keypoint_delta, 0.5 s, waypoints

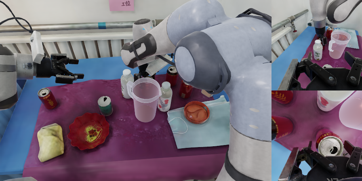R 46 737 654, 9 99 -9, -72 0 -69, 88. L -229 516 543, 83 42 37, 40 0 -92, 88. Camera 818, -2 77 64, 100 2 0

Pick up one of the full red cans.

R500498499500499499500499500 L500500500500500500500500500
